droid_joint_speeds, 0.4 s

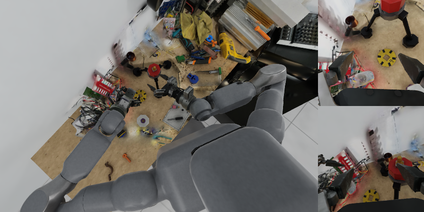R joints -19 42 -58 135 67 6 61, 406 25 242, 82 46 -36, 38 -89 -26, 88. L joints -5 -14 57 -133 -61 41 -7, 405 157 192, 51 -36 -78, -78 -58 -24, 88. Camera 172 95 1094, 11 -5 -99, -39 -92 0

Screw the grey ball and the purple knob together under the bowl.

[-0.45, -0.42, -0.08, 0.00, -0.52, 0.55, -0.30, 0.00, -1.53, -0.88, 1.33, 0.22, -0.51, -0.01, -0.07, 0.00]
